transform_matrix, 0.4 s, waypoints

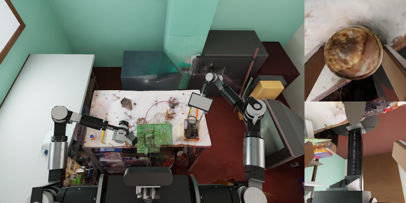R 490 -308 171, -60 27 -75, -41 -91 -1, 74. L 383 138 14, 0 0 -100, -61 -79 0, 49. Camera -83 3 1212, 56 -3 -83, -1 -100 2
right matrix: 0.693 -0.405 -0.596 0.490 -0.298 -0.914 0.275 -0.308 -0.656 -0.012 -0.754 0.171; gripper: 0.074
left matrix: 0.789 -0.615 0.005 0.383 -0.615 -0.789 -0.002 0.138 0.005 -0.001 -1.000 0.014; gripper: 0.049

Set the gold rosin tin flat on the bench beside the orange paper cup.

right matrix: 0.695 -0.406 -0.594 0.490 -0.305 -0.914 0.268 -0.309 -0.652 -0.005 -0.758 0.171
left matrix: 0.785 -0.619 -0.006 0.391 -0.619 -0.785 0.000 0.158 -0.005 0.004 -1.000 0.057; gripper: 0.031
